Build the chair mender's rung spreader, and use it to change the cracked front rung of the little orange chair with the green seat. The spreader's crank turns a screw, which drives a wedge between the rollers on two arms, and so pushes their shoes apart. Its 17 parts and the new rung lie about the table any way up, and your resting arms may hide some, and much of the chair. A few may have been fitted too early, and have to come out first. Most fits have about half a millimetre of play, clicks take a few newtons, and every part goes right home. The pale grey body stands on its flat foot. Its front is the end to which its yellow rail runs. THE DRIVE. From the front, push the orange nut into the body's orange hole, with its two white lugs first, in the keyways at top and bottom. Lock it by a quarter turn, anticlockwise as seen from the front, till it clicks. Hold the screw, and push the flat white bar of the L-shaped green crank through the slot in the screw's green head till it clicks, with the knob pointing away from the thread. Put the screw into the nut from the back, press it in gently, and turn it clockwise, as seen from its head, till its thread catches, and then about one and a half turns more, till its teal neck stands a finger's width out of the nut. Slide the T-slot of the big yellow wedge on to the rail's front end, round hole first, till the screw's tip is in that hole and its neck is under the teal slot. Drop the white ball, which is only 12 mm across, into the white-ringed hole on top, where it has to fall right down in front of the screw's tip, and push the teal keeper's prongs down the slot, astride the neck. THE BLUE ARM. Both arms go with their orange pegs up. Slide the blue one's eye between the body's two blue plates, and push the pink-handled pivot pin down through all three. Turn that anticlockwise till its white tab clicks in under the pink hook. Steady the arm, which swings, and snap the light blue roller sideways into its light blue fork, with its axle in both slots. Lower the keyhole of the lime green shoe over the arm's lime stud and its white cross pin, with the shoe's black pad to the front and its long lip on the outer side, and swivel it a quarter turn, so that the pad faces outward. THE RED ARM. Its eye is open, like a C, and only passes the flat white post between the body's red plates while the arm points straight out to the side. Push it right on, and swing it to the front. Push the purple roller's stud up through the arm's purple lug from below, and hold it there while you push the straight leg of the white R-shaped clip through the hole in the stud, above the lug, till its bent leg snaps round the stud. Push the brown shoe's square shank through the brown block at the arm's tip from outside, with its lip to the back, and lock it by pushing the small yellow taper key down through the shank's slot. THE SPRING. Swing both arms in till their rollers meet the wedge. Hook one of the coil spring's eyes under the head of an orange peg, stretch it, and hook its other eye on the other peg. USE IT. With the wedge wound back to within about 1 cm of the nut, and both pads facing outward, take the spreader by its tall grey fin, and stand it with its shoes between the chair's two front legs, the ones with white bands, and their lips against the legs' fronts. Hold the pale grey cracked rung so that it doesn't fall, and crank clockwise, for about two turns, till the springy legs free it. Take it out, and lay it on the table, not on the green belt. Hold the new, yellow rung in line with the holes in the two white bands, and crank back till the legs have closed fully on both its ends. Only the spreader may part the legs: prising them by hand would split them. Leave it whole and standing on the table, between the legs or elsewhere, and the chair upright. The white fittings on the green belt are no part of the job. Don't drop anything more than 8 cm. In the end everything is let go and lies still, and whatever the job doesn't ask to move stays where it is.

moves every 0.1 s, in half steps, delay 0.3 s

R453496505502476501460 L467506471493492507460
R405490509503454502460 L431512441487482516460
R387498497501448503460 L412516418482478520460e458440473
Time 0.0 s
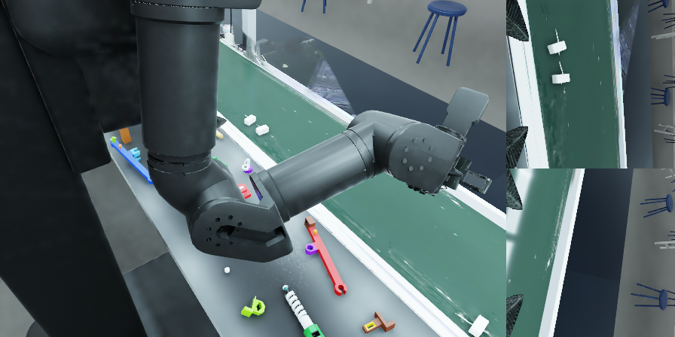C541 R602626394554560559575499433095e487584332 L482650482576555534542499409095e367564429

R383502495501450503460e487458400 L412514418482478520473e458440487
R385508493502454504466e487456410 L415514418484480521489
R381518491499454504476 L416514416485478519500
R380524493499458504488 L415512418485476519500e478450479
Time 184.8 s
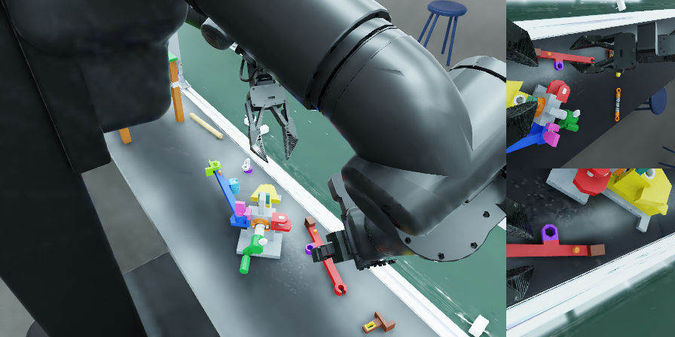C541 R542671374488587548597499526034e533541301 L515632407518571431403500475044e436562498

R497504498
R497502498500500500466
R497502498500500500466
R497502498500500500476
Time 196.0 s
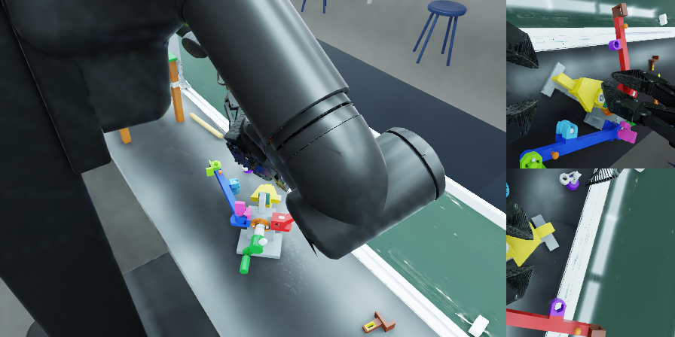C541 R513650411522589539582505443032e524561311 L502652440524571434406499465040e417558504

R440532599508460491500 L479546543
R442538596511462491500 L490520515
R469522558508480496500 L502500494
R496506521 L501500496
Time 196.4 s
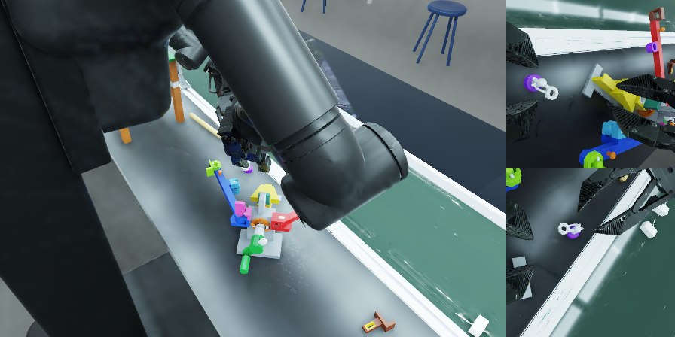C541 R499655429511588546596501474032e524570327 L495665454527570434407500462040e415561501

R513500506
R511498505
R511498505
R511498505
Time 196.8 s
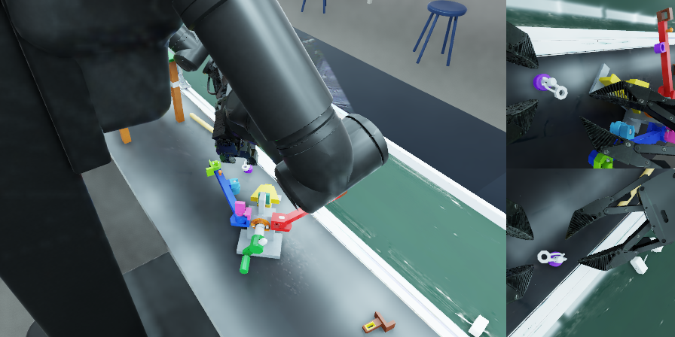C541 R492659438507586551599500487032e523574336 L495667455527570434408500462040e416562500

R509498504
R506500502
hold
hold
hold
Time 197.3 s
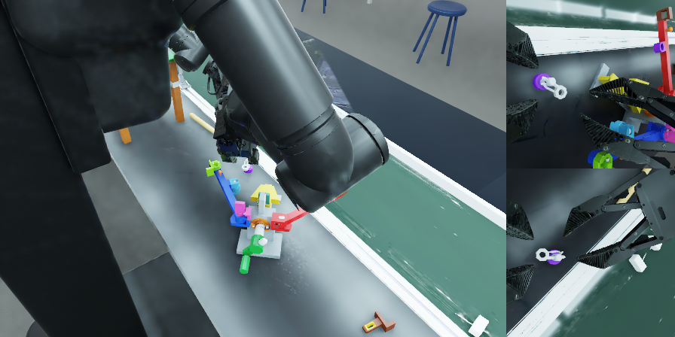C541 R493659439507586551599500486032e523574337 L495667455527570434407500462040e416562500

hold
R503512509501496496500 L505510492500498500500
R506522516503494492500 L511520483499496502500
R500518512503496495500 L508516484
R496518507 L506514487
R496518509 L505514492
R493516510 L504516486
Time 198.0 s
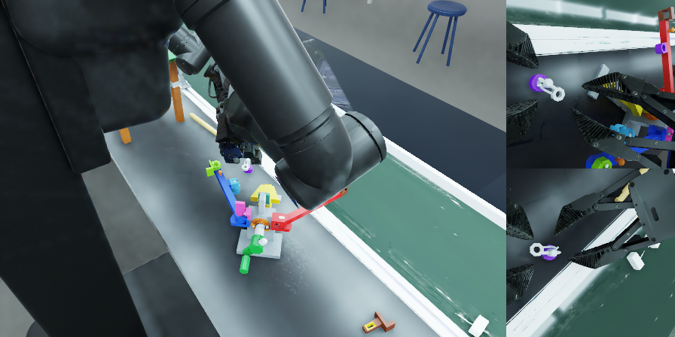C541 R495661441510584553599496488032e523574338 L496668453528569434408500461040e417563499

R495510508500498500500 L501512491
R496510507 L501510491
R496512507 L501510491
R496514507 L500512488
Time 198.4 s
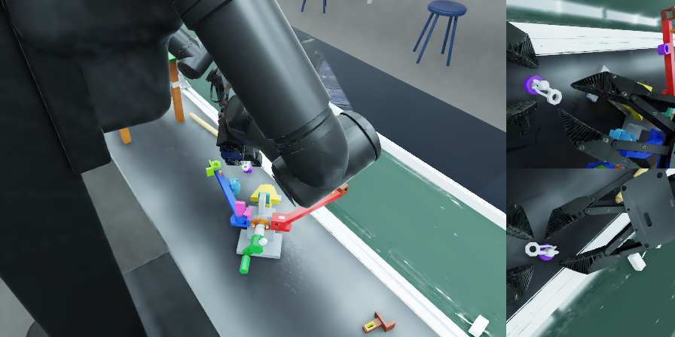C541 R496664443510584553599496488032e522575340 L498671451528570434408499460040e419565497

R496512507 L500512488
R495508504 L500508493
R494502501 L499504497
R494500501500498500468 L497502501500498500460
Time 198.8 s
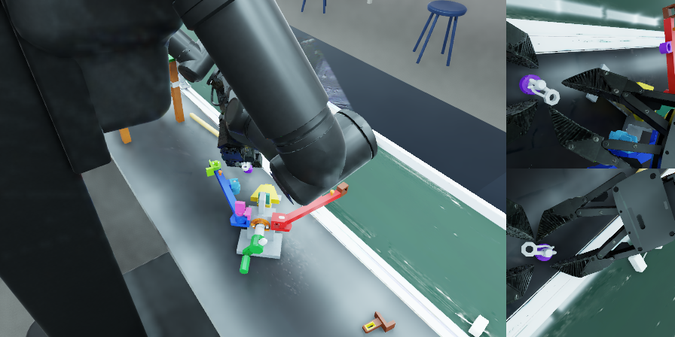C541 R496667444510584553599496488032e522576341 L498673449528570434408499460040e420567496

R494500501500500500468 L498500499500500500460
R494500501500500500477 L498500499500500500469
R494502498500500500482 L498500499500500500475
R497502498500498500482 L500500500500500500475
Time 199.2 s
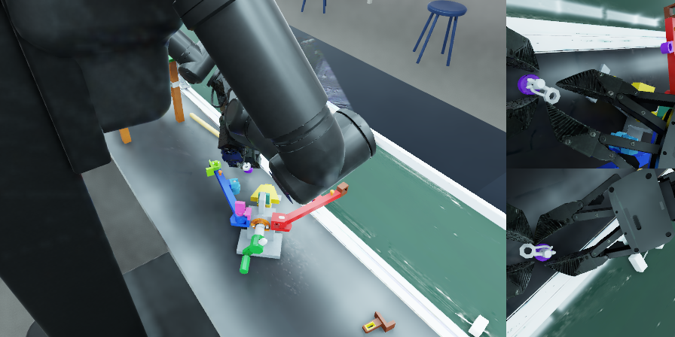C541 R496667445510584553599495488023e521576342 L498673449528570434408500460031e420567495

R497500498500500500482 L500500500500500500475
hold
hold
hold
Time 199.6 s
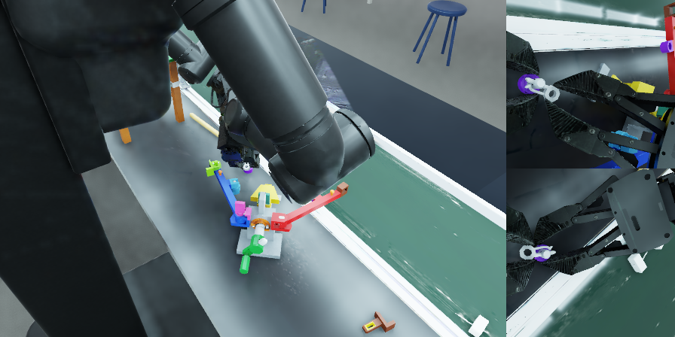C541 R496667445510584553599495488019e521576342 L498673449528569434408499460025e420567495

hold
R499500494
R498500489
R498500484
R499502483
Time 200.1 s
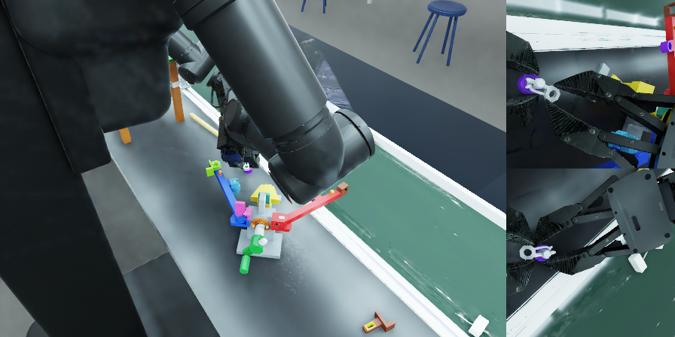C541 R496667445511584553599495488019e521576342 L498673449528569434408499460025e420567495

R499502483 L499502504
R499502483 L501500503
R501500484 L501500503
R501500484
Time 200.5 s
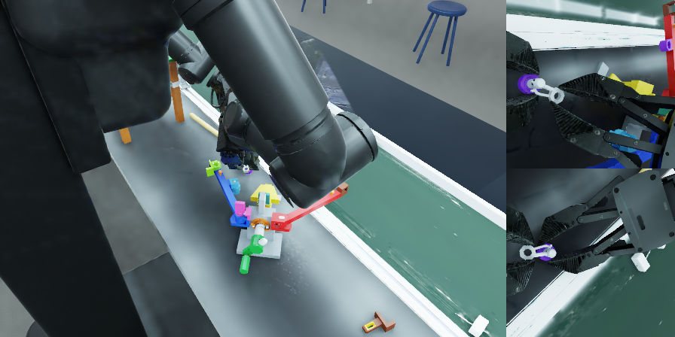C541 R496667442511584553599495488019e521576339 L498673448528569434408499461025e420567495

R503500485
R503500485
R504500491
R505500496
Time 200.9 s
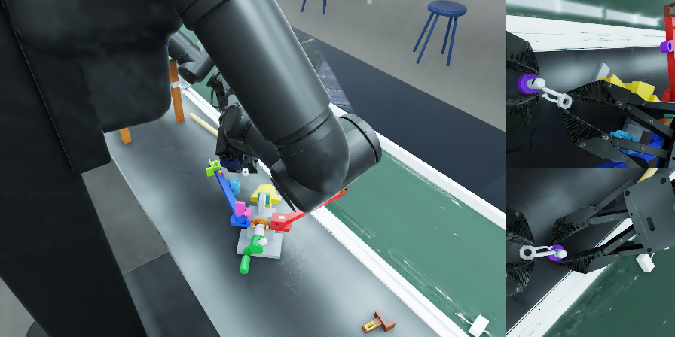C541 R495667439510584553599496488019e522575337 L498673449528569434408499460025e420567495

R504500501
R503500502
hold
hold
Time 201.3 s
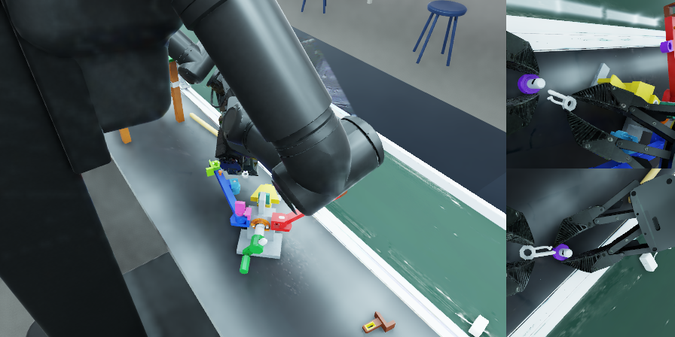C541 R495667437510584553599496488019e522574336 L498673449528569434408499460025e420567495

hold
R530476477473514508490
R558454452446530520490
R583422468453536517490 L501486498
R584426460457534515490 L504472498
R575436444478526507490 L534460481503494507490
R572440437500518500490 L562454467504490512490
R568454415515504495490 L585442448502494508490
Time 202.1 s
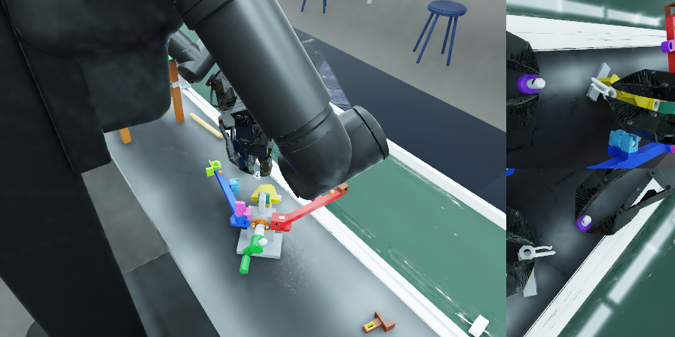C541 R503660427507597524596500473019e524574341 L498673449528570434408499460025e420567496

R571462410524496492490 L590442447503498507490
R572480406527484492490 L590444440500510493490
R547494433516482494490 L558462459498512489490
R546498427514478493490 L550472464498514489490
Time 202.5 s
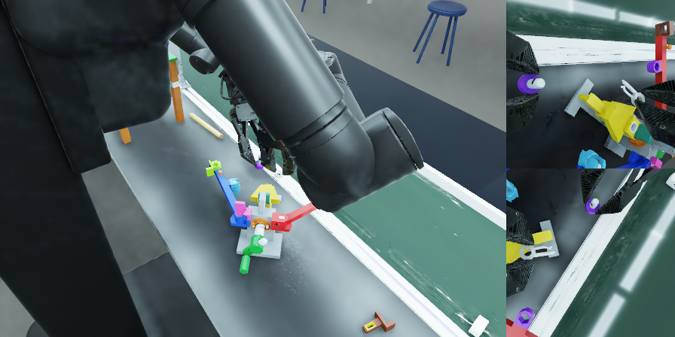C541 R518648414506597523593503462019e530566327 L508665444525575439411492454025e423565498

R530496458515482495490 L531486478500510493490
R541510427512472493490 L542486444496508488490
R523508458513474499490 L520500463500502493490
R544518419513466494490 L526500435497504491490e515526467
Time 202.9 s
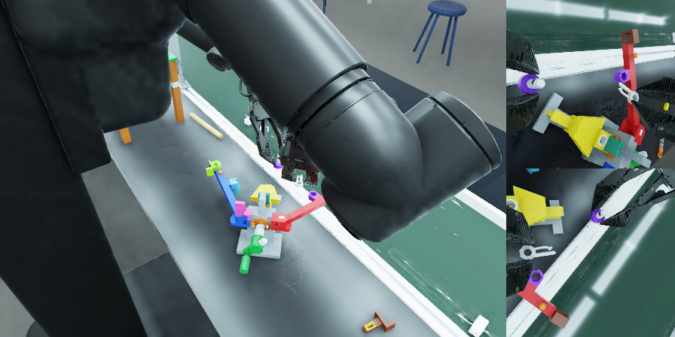C541 R528645403507592539597503476019e532549306 L520658436525573436408498461025e432566495

R528510454512474496490 L532520423497494493490e516538451
R516518446494494498490 L537534400495484497490
R495502497 L529548402496480502490
L527550408497478505490
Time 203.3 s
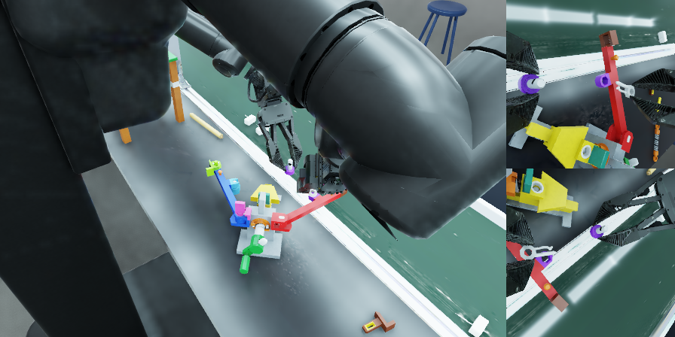C541 R535646394499586552600502498019e532536297 L527658428529571436407504462025e436569490

L515530441496488502490
L503508473
hold
L501498496
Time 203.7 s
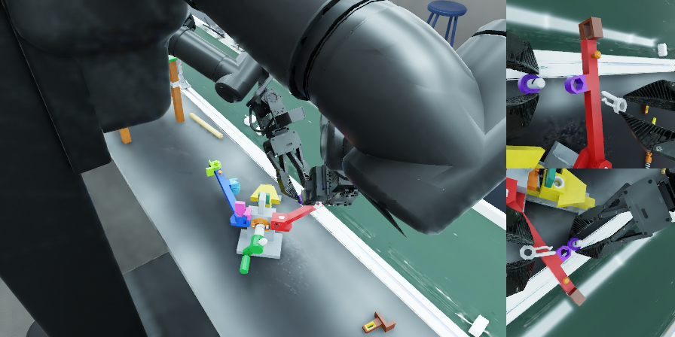C541 R536647391499586550600502499019e531534296 L534667410537570439413503450025e440576478

L501498496
L501498496
L499498497
hold
L501498498
L501498498
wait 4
L505498492
L512498486
L514496483
L512500489
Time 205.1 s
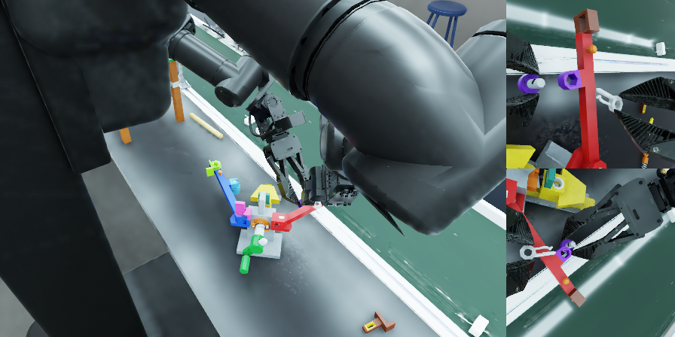C541 R536648391499586550600502499019e531534296 L534667409538570439414502450025e441577476

L510500492
L509500489
L509500489
L509500489
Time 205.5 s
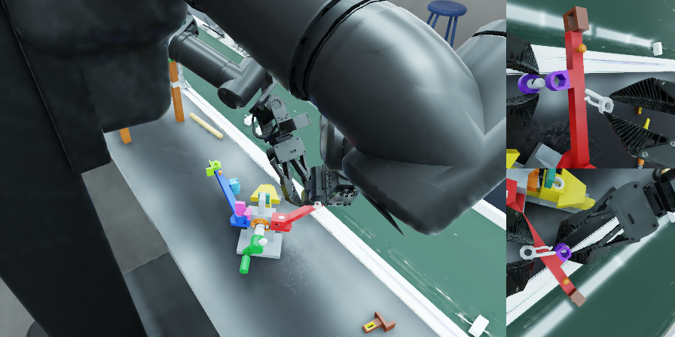C541 R536648391499586550600502499019e531534296 L536667406538569438414502450025e442578474

L506500494
hold
hold
hold
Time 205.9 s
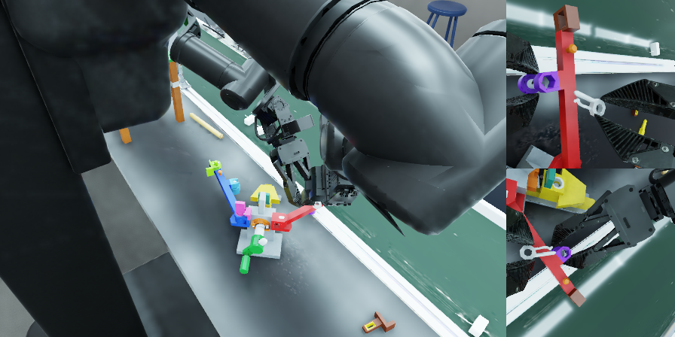C541 R536647391499586550600502499019e531534296 L538666403538569438414502449025e444578473

hold
L499496502
L499490502
L500490500
L502490501
L502486501
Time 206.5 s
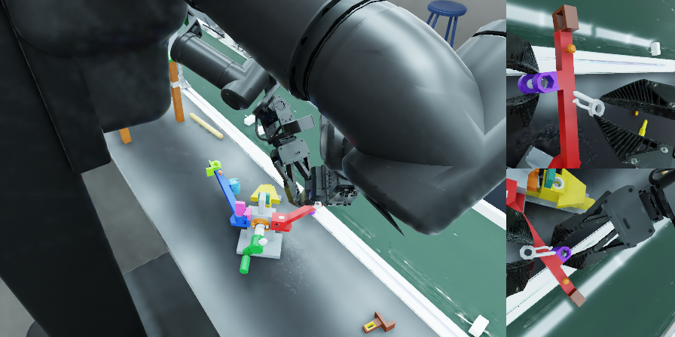C541 R536647391499586550600502499019e531534296 L538666403538570439414502450025e444578473

L502488501
L502488501
L500486500
L501486498
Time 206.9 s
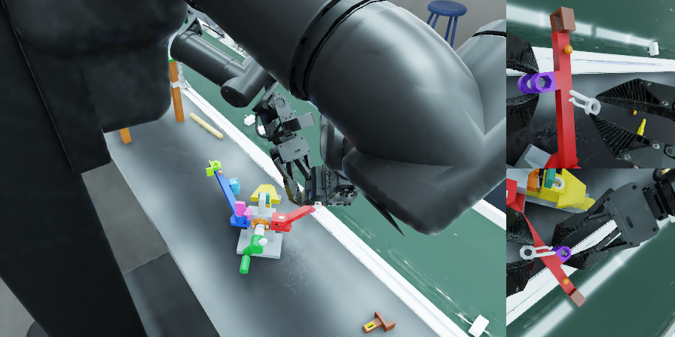C541 R536647391499586550600502499019e531534296 L538664403538570439414503450025e444577474

L501486498
L500484500
L501488498
L501486498
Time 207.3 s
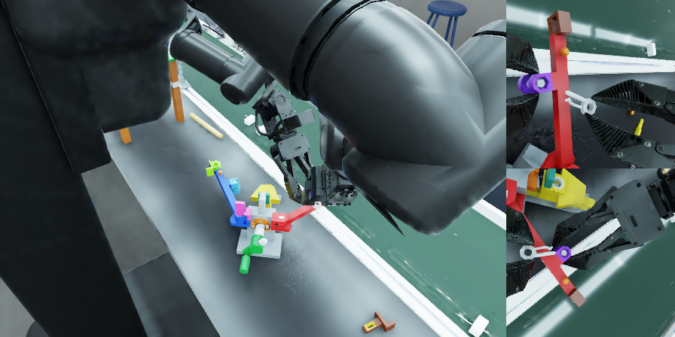C541 R536647391499586550600502499019e531534296 L538662403538570439414503450025e443577475

L500484500
L501486498
L501488498
L500486500
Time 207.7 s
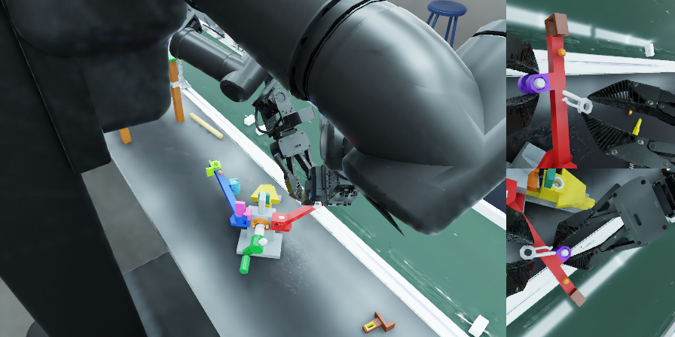C541 R536647391499586550600502499019e531534296 L538660404538570439414503450025e443577476

L500488500
L500492500
Le507494507
Le507494507
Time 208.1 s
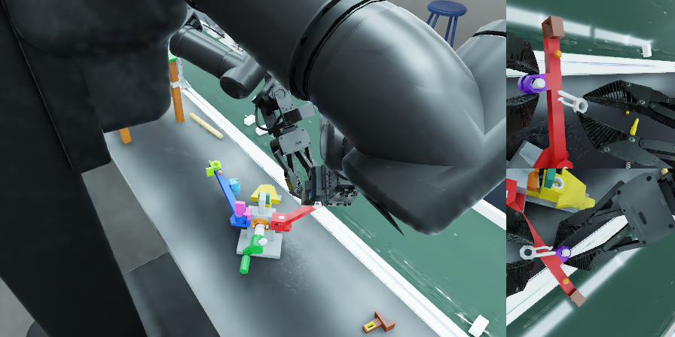C541 R536647391499586550600502499019e531534296 L538658403538570439414503450025e443576477

hold
hold
hold
hold
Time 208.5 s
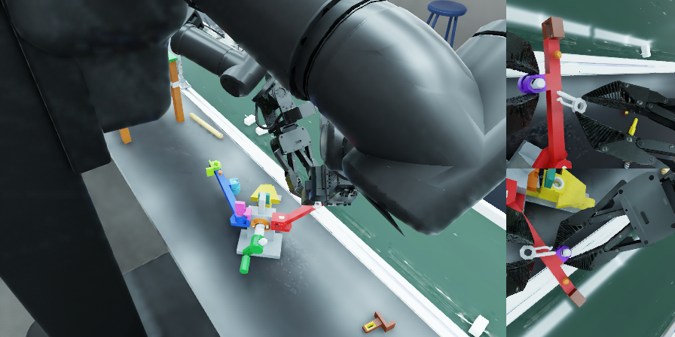C541 R536647391499586550600502499019e531534296 L538658404538570439414502449025e443576478

hold
R499504504498504499490
R499508509497508498490
R495508511497506498490
R497508512496506499490
R498508513497508501490
R499508516498508499490
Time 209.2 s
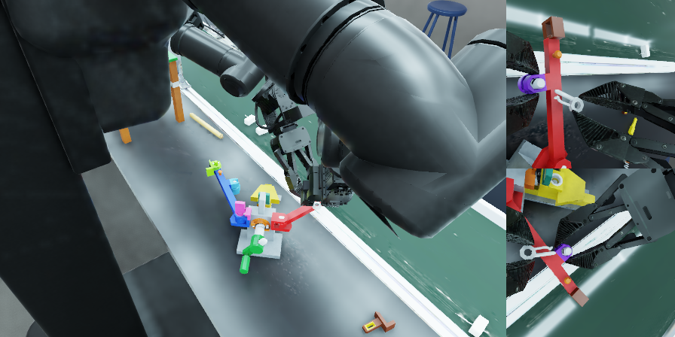C541 R536649391501587548600501495019e531536297 L538658404538570439414502450025e443576478

R500506507
R501500506
R504500501
hold
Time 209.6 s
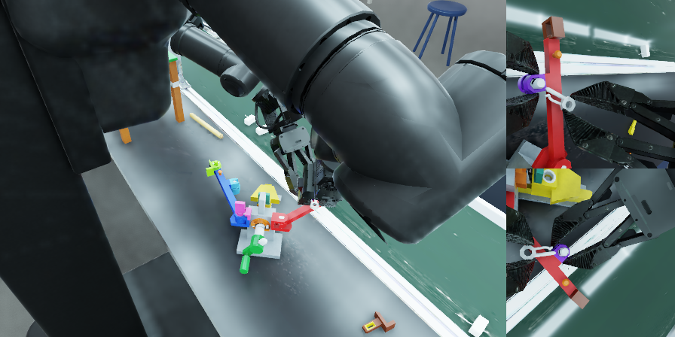C541 R535651393504589546600501490018e531539298 L538658404538570439414502450025e443576478

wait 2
R503500507
R501500513
R501500510
R501498510
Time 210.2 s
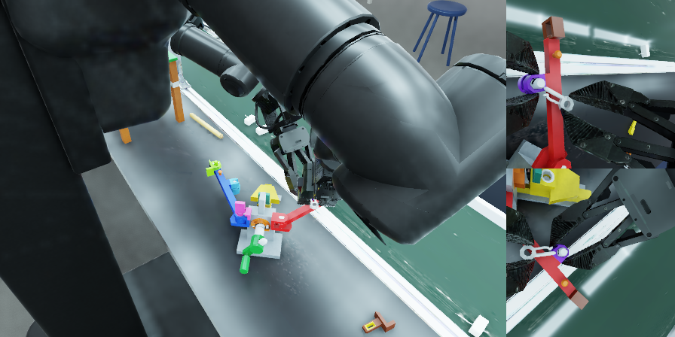C541 R535651394504589546600500490018e531540299 L538658404538569439414502450025e443576478

R502500511
R502498516
R502498516 L500498500
R501498513
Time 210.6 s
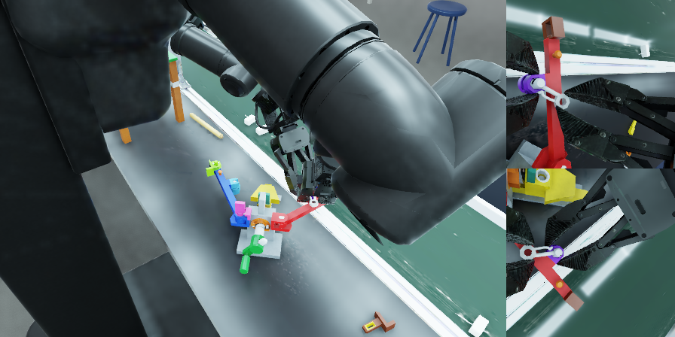C541 R535651396504589546600500490018e531542300 L538658404538569439414502450025e443576478

R500496514 L502498497
R501494517 L501496496
R503494521 L502494497
R502494523 L502494497
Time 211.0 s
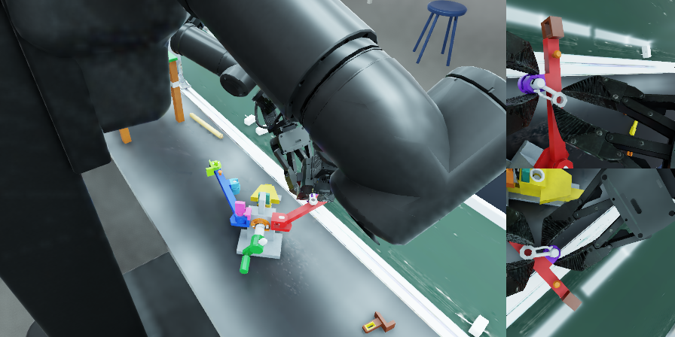C541 R535651397504589545600500490018e532543301 L538658404538570439414502449025e443576478

R501494520 L502494497
R503490524 L503492495
R502490526 L503492495
R502494518 L501496498
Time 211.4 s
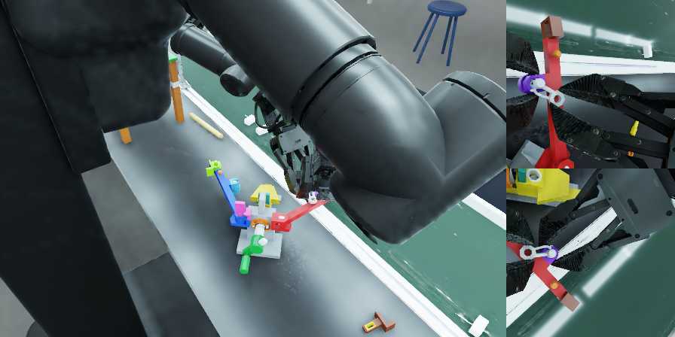C541 R535651398504590544600501490018e532545302 L538658404537570439414502449025e443576478

R501494517
R501494520 L500496500
R502494518
R502492516 L502496497
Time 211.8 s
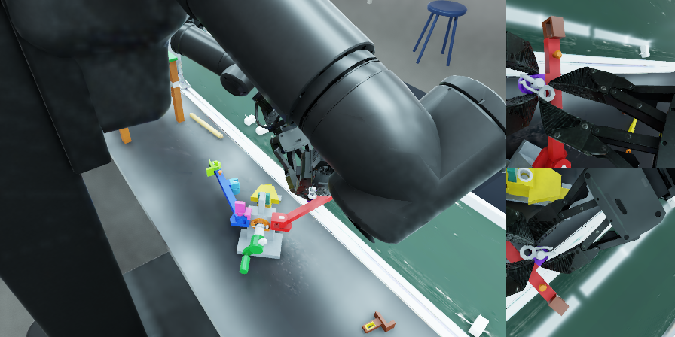C541 R535651401504589545600500490018e532546304 L538657404538570439414502450025e443576478

R503492514 L502496497
R503492514 L502496497
R503492514 L502496497
R503492514 L502496497
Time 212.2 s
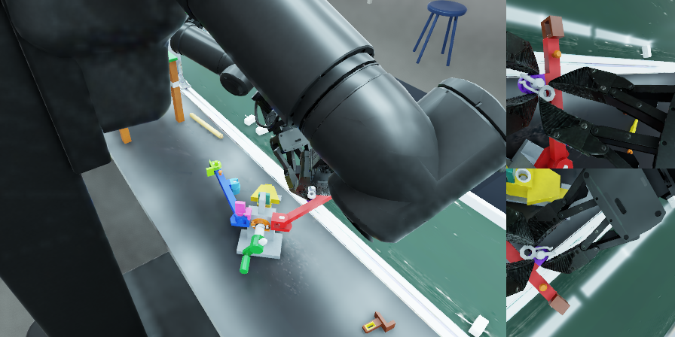C541 R535651402504589544600501490018e532547304 L538657404537570439414502449025e443575478

R503492514 L502496497
R503492514 L502496497
R503492514 L502496497
R501496506502500501490 L502496497
R497500498499500502490 L502496497
R498500499499500502514 L502496497
R497500501500500500508
R497500501500500500506
R494500501 L499502504
R494500501 L499502504
R494500501 L498502503
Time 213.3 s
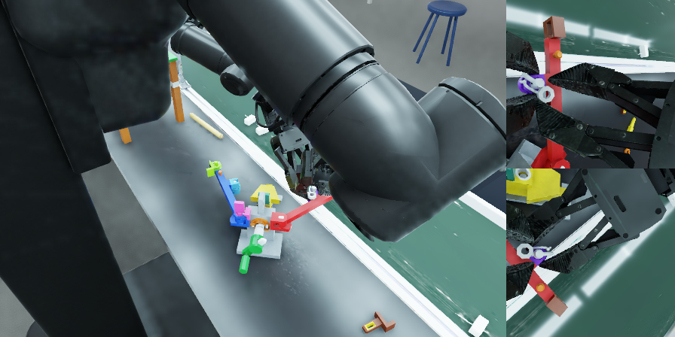C541 R535651401504590544599500490025e532547304 L538657403538569439414502450025e443575478

R494474487 L498502503
R493448474 L501502503
R521466447485512505496 L498510506
R537498426472524510495 L497512508
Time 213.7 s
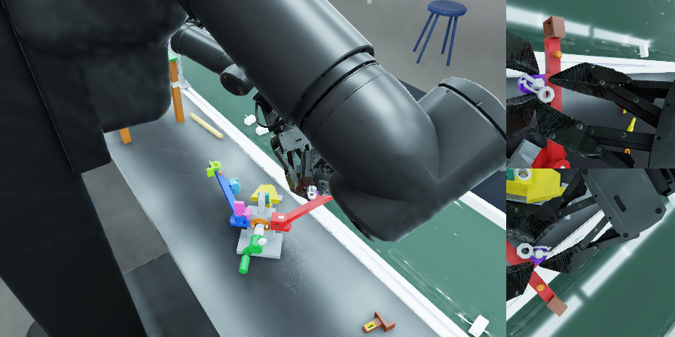C541 R534650401504590544599501490025e532546304 L538656403538569439414502450025e443575478

R554522421467530514500 L496514507
R561536418465532517500 L495516508
R561538418470532521500 L495516508
R558536419473532523500 L495514508
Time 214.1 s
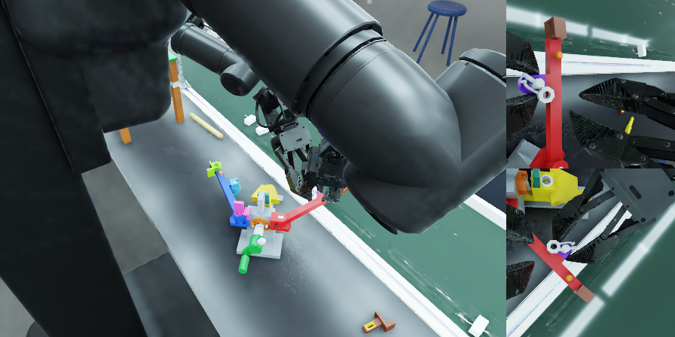C541 R537646389501595531597506479022e534541302 L538656403538569438413502450025e443576478

R557536410475534524500e508520524 L495512508
R557534413477536523500e508520527 L495512508
R555530412480538520500 L495512508
R555526409479538517500 L494510506
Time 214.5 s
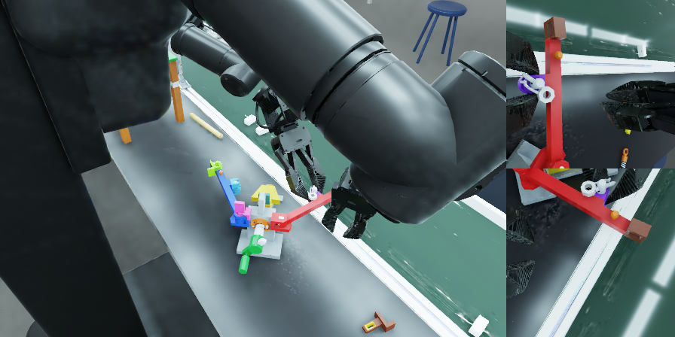C541 R547654371489599510588515456021e537544307 L538657403538569438414502450025e443576478

R556520408479542510500 L495506504
R558516409478546505500 L496506502
R560504408475554491500 L496504502
R564494410470560480500
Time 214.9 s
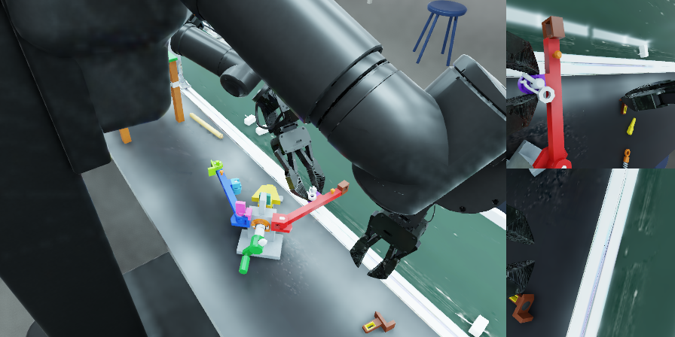C541 R557660353476597500571518431021e538547311 L538657403538569438414503450025e443576478

R535494439482538488500
R506500473495512497500e499490490
Re504490498
R502498494
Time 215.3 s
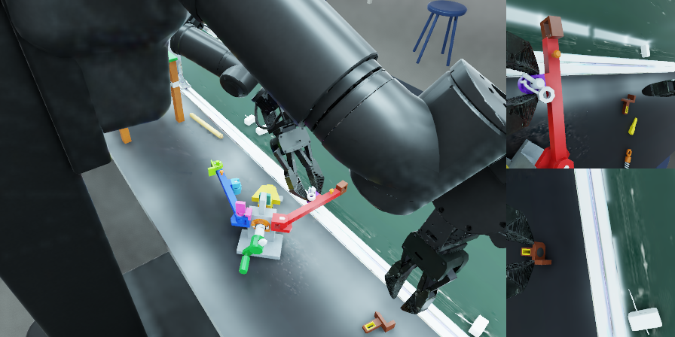C541 R569660337481598491542500409021e538547311 L538658404538569439414502450025e443576478

R504498498
hold
hold
hold
